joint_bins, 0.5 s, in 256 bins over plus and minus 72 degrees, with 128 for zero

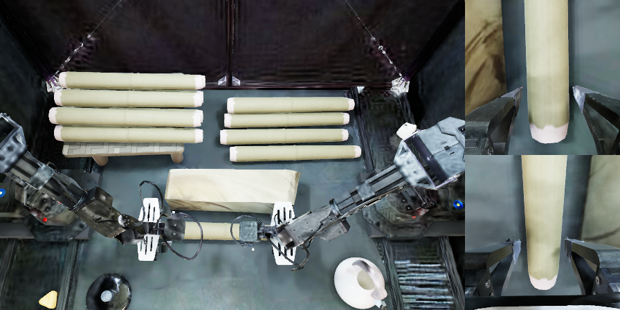R joints 21 13 27 -17 52 34, -83 -126 30, 22 6 -97, 98 -3 22, 52. L joints -27 0 52 48 28 -65, -71 168 29, 17 -41 -89, -98 3 -20, 57. Camera -303 17 959, 44 -2 -90, -1 -100 2

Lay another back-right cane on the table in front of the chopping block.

126 107 124 131 151 118 203 135 109 112 97 153 171 225
